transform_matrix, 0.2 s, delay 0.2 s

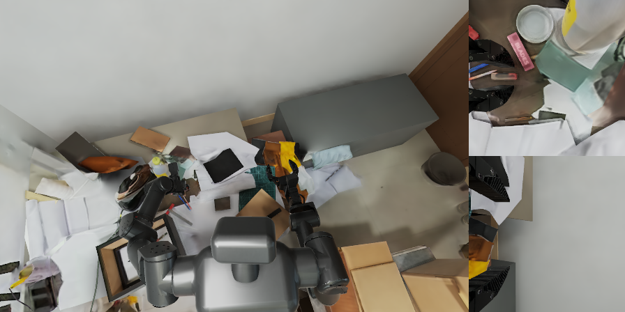R 490 -229 246, 96 15 -24, 16 -99 3, 105. L 433 312 29, 17 3 -98, 19 -98 1, 32. Camera 28 21 1394, 41 -2 -91, -6 -100 -1
right matrix: 0.235 0.160 0.959 0.490 0.066 -0.987 0.149 -0.229 0.970 0.028 -0.243 0.246; gripper: 0.105
left matrix: 0.967 0.187 0.171 0.433 0.185 -0.982 0.028 0.312 0.173 0.005 -0.985 0.029; gripper: 0.032

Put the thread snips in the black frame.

left matrix: 0.969 0.183 0.166 0.433 0.181 -0.983 0.028 0.312 0.168 0.003 -0.986 0.022
